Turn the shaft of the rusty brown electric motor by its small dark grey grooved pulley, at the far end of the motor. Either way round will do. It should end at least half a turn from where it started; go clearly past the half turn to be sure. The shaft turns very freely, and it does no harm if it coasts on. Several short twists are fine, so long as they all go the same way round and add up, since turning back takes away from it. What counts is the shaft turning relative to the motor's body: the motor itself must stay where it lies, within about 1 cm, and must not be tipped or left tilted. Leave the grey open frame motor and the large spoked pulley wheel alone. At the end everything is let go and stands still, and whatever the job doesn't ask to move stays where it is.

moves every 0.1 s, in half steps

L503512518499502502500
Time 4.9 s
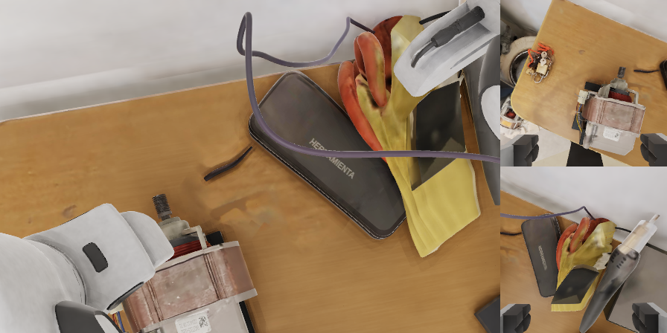C578 R553652309502600498582499557078e617564216 L459651246501600501582499558079e523565150

L506526536497506503500
L513548563496510507500
L516568584495512509500
L520588598491514511493
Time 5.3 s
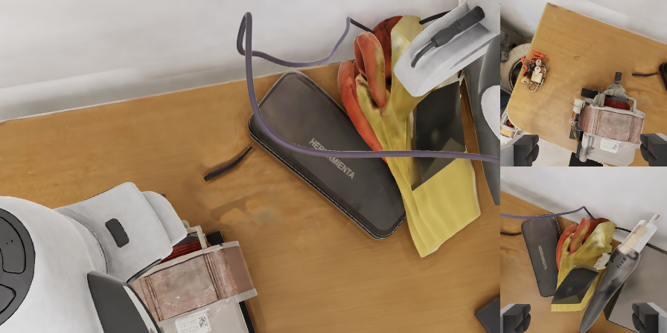C578 R553652309502600498582499557078e617564216 L460656253497600501585502553076e520563157

L523600603488514511493
L523612603487516513500
L526620600488516514500
L527624590490516512496
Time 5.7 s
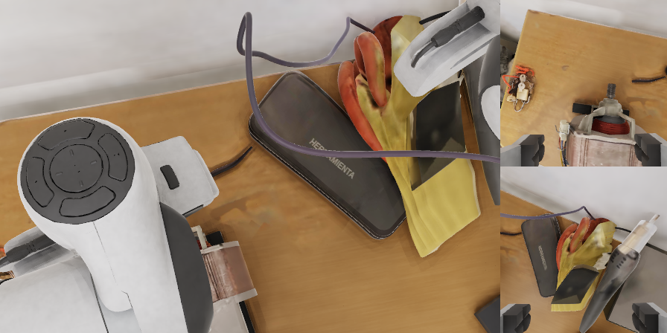C578 R553652309502600498582499557078e617564216 L465671266489599497589511545069e511559174

L529628581490516512500
L527622567491514511494
L526618556492512509500
L522602545495510506500
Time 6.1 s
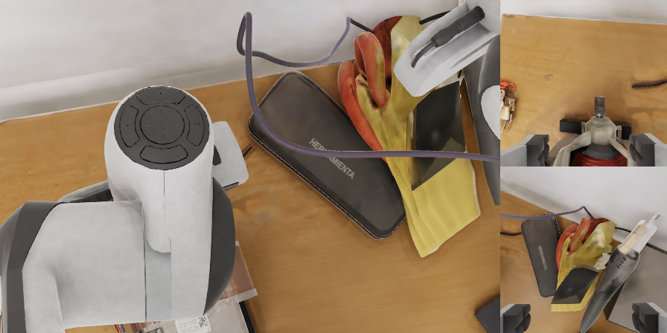C578 R553652309502600498582499557078e617564216 L469687274483598494591519536062e502560191

L519588534496508505500
L511560525
L506536518
L501518514
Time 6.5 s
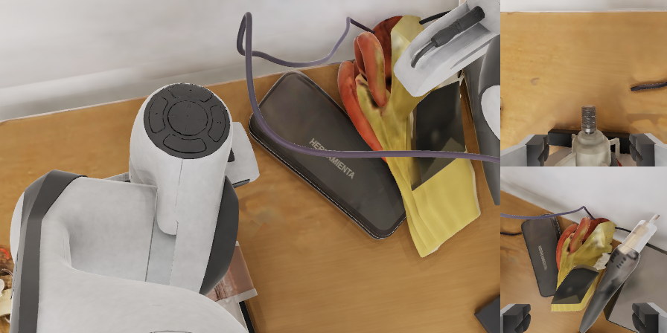C578 R553652309502600498582499557078e617564216 L471695276481598492592520533062e497562200

L501508511
L501506508
L503508505
L503508503
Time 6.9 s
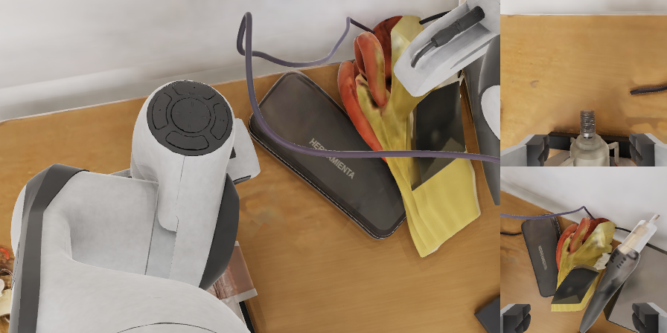C578 R553652309502600498582499557078e617564216 L471696277481598493592521533062e496563201

L502506501
hold
hold
hold
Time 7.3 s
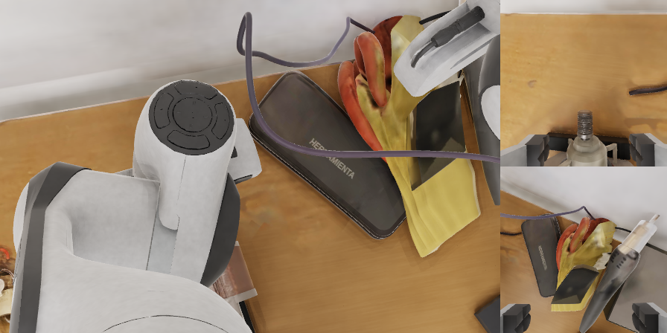C578 R553652309502600498582499557078e617564216 L471696278481598493592520534062e496563202

hold
hold
hold
hold
L499516504498500509500
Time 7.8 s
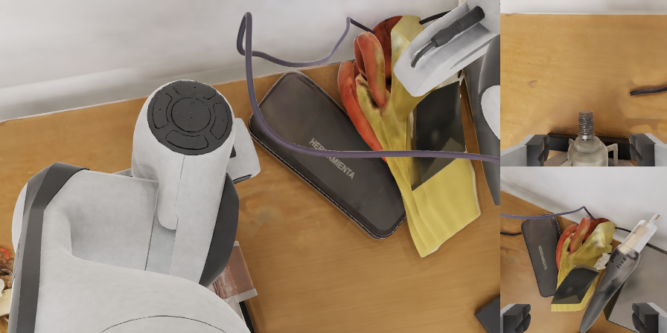C578 R553652309502600498582499557078e617564216 L471696278480598493592521534062e495563202

L498532512494500516500
L497546513489500525500
L496556515487498531500
L494556510481498539500
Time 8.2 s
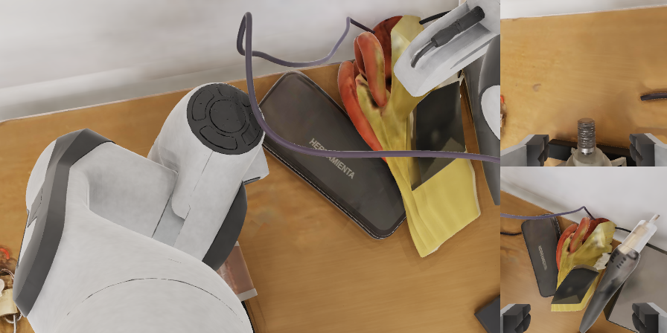C578 R553652309502600498582499557078e617564216 L471702278469594491589533532062e493566208

L489554507478496545500
L483544502477496549491
L480534499480496551491
L478522498482498550490
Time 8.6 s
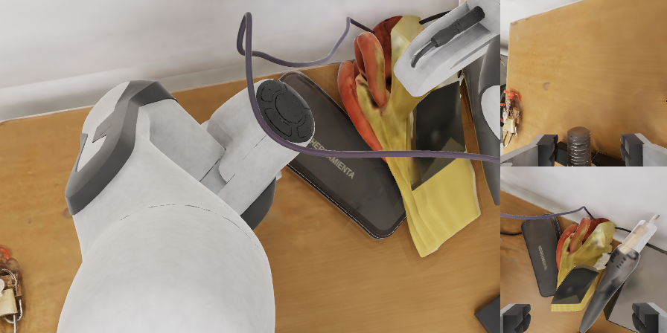C578 R553652309502600498582499557078e617564216 L469709278449584482579554528049e492570217

L478512495483498548500
L481500495484498544488
L482492493486498538500
L485490496490498528500
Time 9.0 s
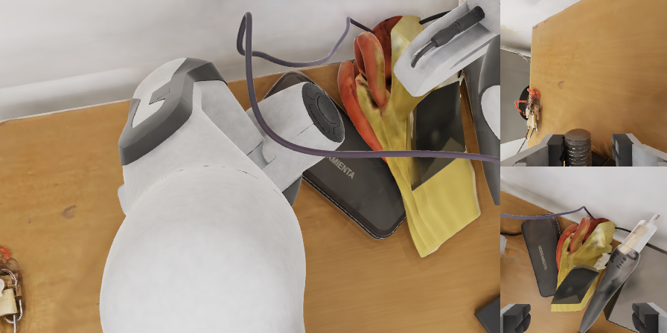C578 R553652309502600498582499557078e617564216 L468710277435572477568569524035e494574223

L487490497493498518500
L488490498495498512500
L488490498495498509500
L490492497495498509500
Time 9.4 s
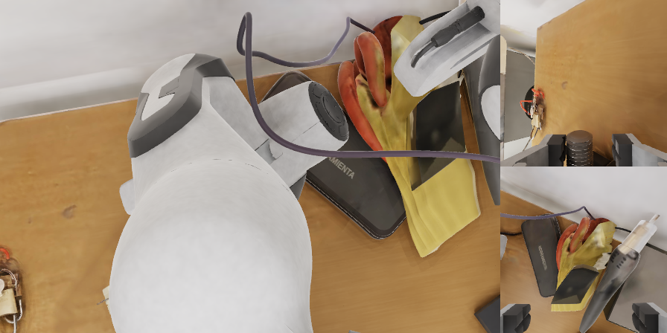C578 R553652309502600498582499557078e617564216 L468710277433570476566572524035e495574224

L490492497495498509500
L494494498496498507500
L498496499
hold
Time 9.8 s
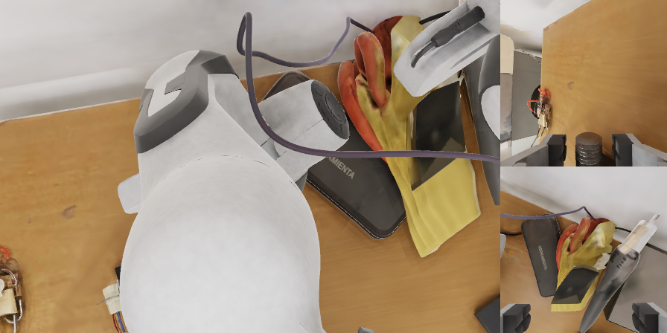C578 R553652309502600498582499557078e617564216 L466709277430567475563574523035e496575225

hold
hold
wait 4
L501500498498498499495
L501500498498500499495
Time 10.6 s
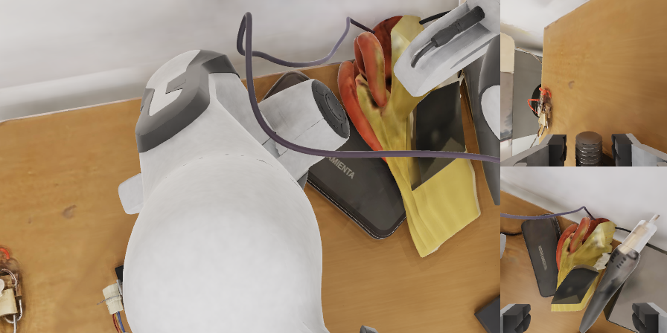C578 R553652309502600498582499557078e617564216 L466709277430567474562575523030e496575225

L501500498500500500491
L500500500500500500491
L500500500500500500495
L500498500500500500492
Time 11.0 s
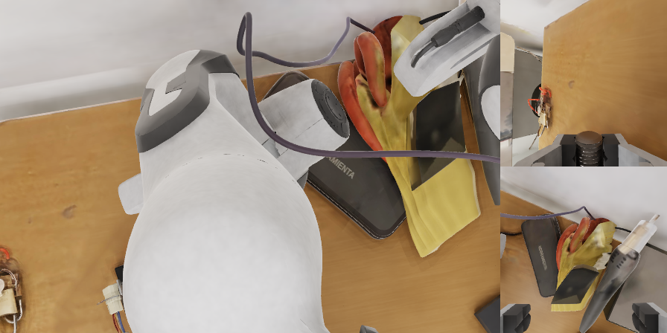C578 R553652309502600498582499557078e617564216 L466709277430567474562575523019e496575225

L500496500500500500495
L500496500500500500495
L500494497502500491495
L498492493506502484506
L498492493510502472500
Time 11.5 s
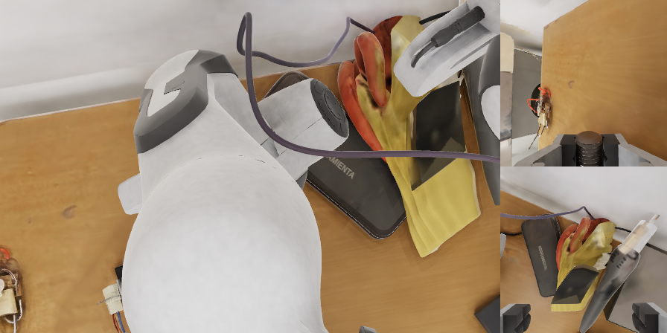C578 R553652309502600498582499557078e617564216 L466709277431568474564573524019e495574224

L499494492515502460500
L501496490517502452500
L501496490521502447500
L502498488522502443500
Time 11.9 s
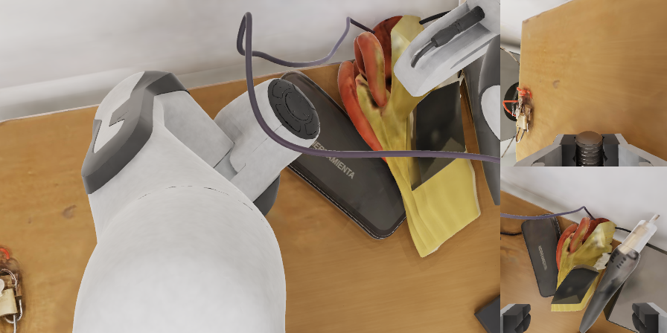C578 R553652309502600498582499557078e617564216 L467709277447582479577557528019e493571219

L505500488523502441500
L506502487526502438500
L509504486527502437500
L507506488528502435500
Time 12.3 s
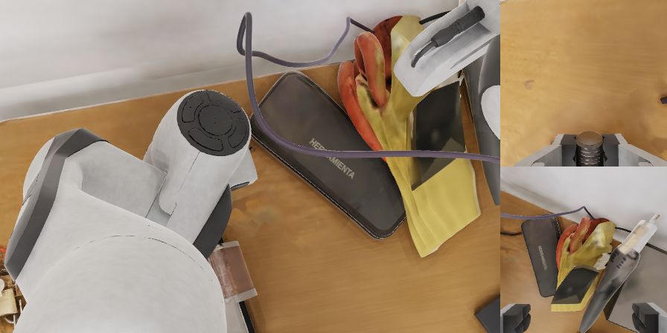C578 R553652309502600498582499557078e617564216 L468710277475596489590527533019e488569213

L508506491528502435500
L509506495528500435500
L510506498528500435500
L512504502530500436500
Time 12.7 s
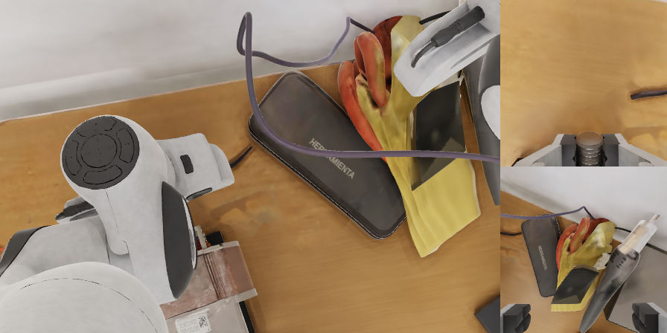C578 R553652309502600498582499557078e617564216 L468710277509600500593491535019e480569208

L510502506530500436500
L509500508531500438500
L509498511528500438500
L507496511527502437500
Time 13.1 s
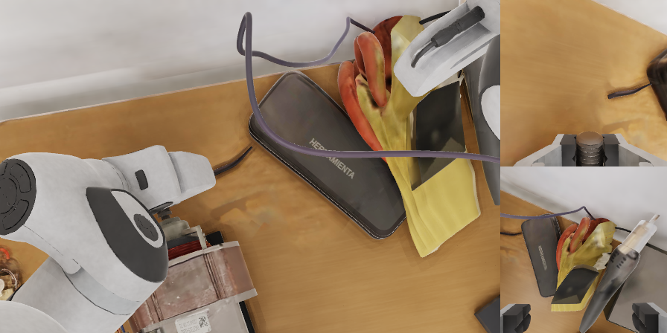C578 R553652309502600498582499557078e617564216 L469710278539591513585459533019e465574201

L504494511527502437500
L502494510527500439500
L502494510527500442500
L501494508525498448500
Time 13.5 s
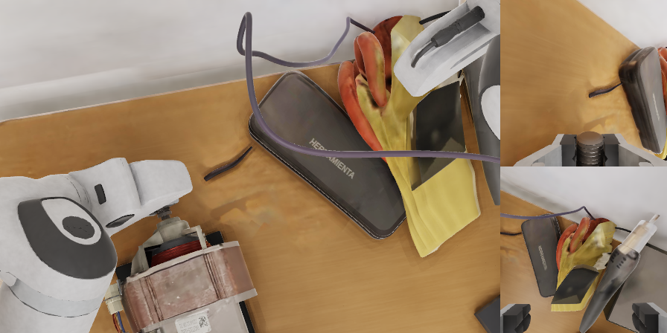C578 R553652309502600498582499557078e617564216 L470709278563575520570434527019e450582192

L499494507524498452500
L497494503521498460500
L498494499519498464500
L497494497515498476520
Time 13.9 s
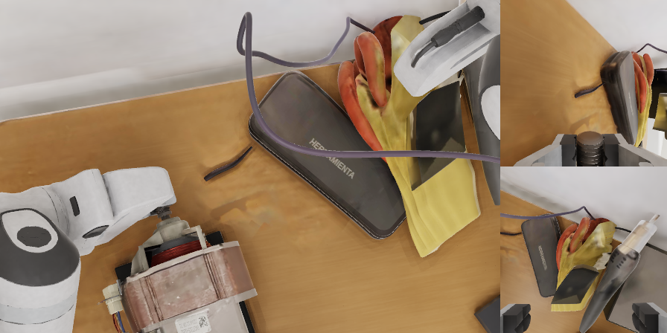C578 R553652309502600498582499557078e617564216 L470709278575561525557421522019e441590186

L497494497510498485520
L496496499508498494514
L494496498507500498500
L493494496507502501500
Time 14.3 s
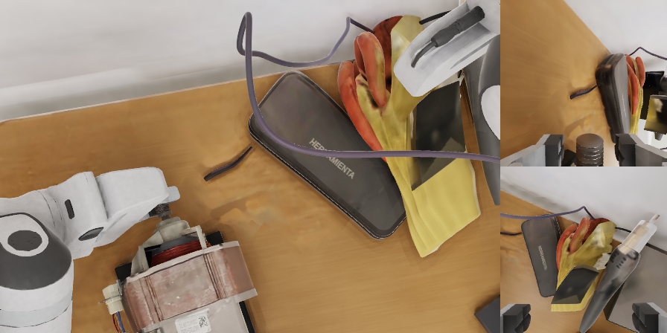C578 R553652309502600498582499557078e617564216 L470709278579555528550416521039e438594184

L494494495507502501500
L489492491501500511514
L488492490496500520514
L488492490489500535518
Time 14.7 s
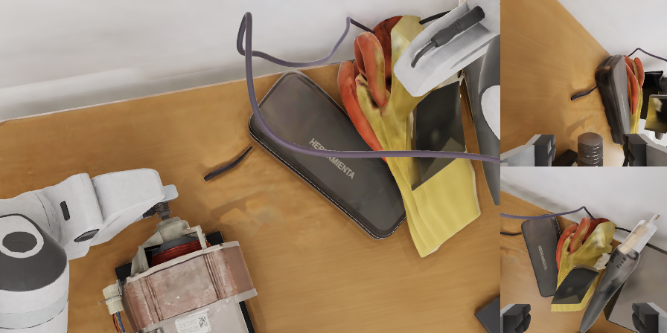C578 R553652309502600498582499557078e617564216 L469708279578556529552417520054e439592184

L489494488485500550510
L493496486477500562507
L496496486471502569500
L497496487466502578500
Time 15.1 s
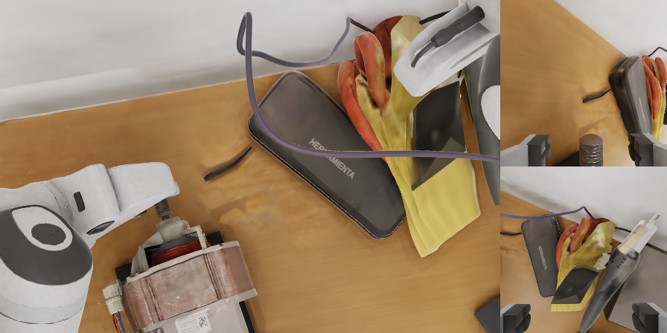C578 R553652309502600498582499557078e617564216 L468707279564573525568431525061e448584189

L493494489465502585500
L489492491466502591500
L487486497466500594500
L487482503470500595500
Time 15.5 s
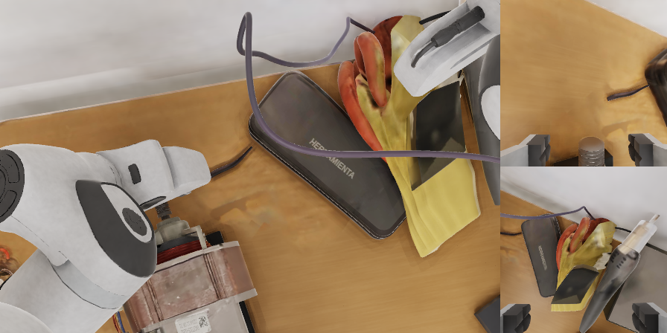C578 R553652309502600498582499557078e617564216 L468709279532594507589467533061e467573202

L491478511473500595500
L495478512478498591500
L497482513482498587500
L498488509482498584500
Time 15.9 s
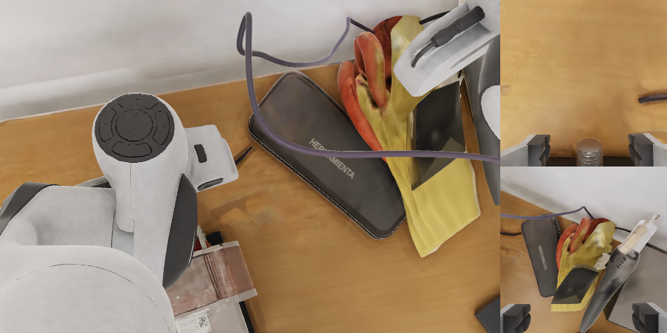C578 R553652309502600498582499557078e617564216 L468709279489599491594513532061e484569211

L497492510482498581500
L497492510484498575500
L498496512485500571500
L498504509489500563495
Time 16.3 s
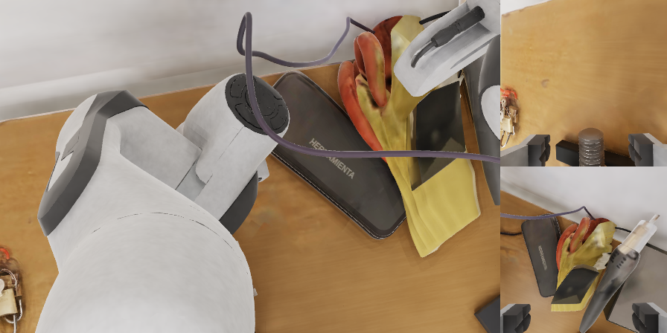C578 R553652309502600498582499557078e617564216 L467708277454586479582551528060e491570216

L496508507490502559495
L493506505492502550491
L492502506494502545491
L493500512500502531495
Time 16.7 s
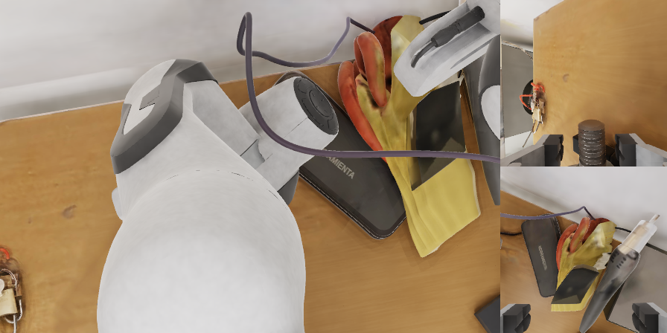C578 R553652309502600498582499557078e617564216 L467709275436572472569569522040e494573222

L494498516505504519496
L495498519508504512500
L496496517508504509500
L497496519509504508509
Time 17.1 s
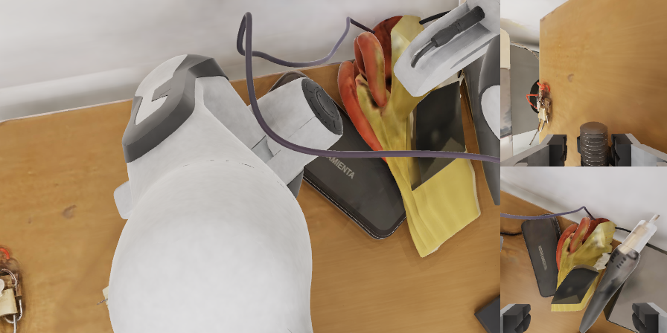C578 R553652309502600498582499557078e617564216 L466709275432568471564573522034e495574224

L500498518508504506500
L503498515506504505500
L505500509505502504500
L503502505
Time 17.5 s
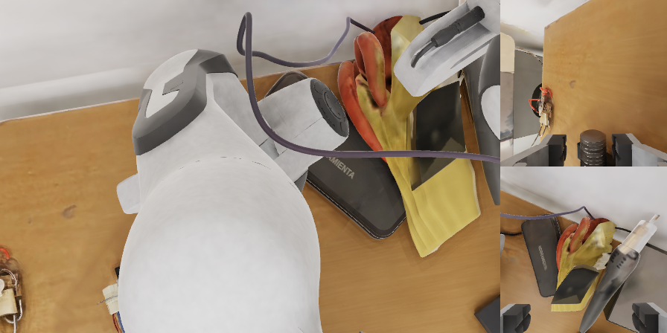C578 R553652309502600498582499557078e617564216 L466708277430567474563574523035e496574224

hold
hold
hold
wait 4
L501500498498500499495
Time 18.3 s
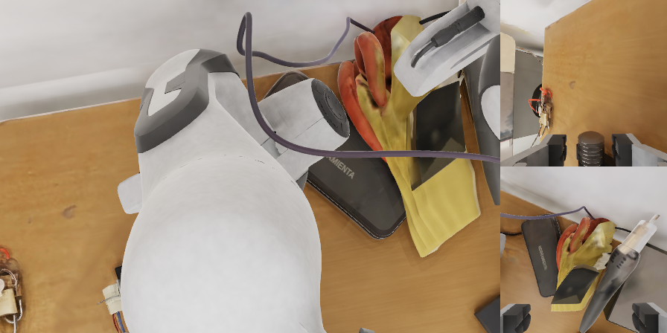C578 R553652309502600498582499557078e617564216 L466708277430567474562575523035e496575225

L501500498498500499495
L501500498498500499491
L501500498498500499491
L501500498498500499495
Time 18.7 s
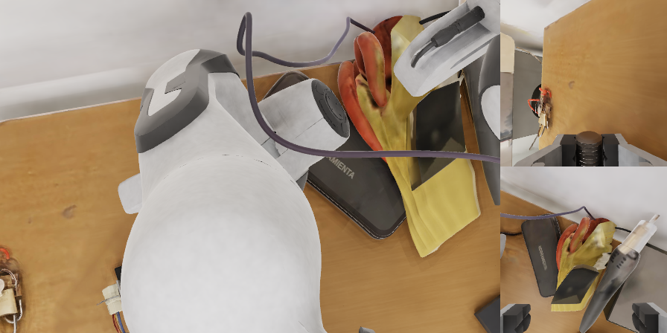C578 R553652309502600498582499557078e617564216 L466709277430567474563574523019e496575225

L498498499500500500492
L498498499500500500495
L498498499500500500495
L498494496502500491495
L498492493506500484506
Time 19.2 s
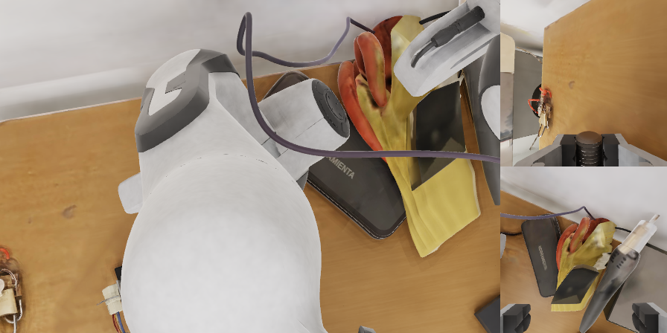C578 R553652309502600498582499557078e617564216 L466709277430567474563574523019e495574224

L498492493510500472500
L499494492515500460500
L501496490517500452500
L502496488518500447500
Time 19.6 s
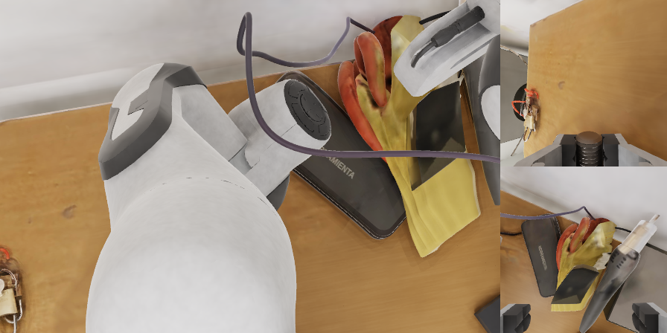C578 R553652309502600498582499557078e617564216 L467709277439576478572565526019e494572221

L503498487521500444500
L504500485522500440500
L506502487523500438500
L509504486524500437500
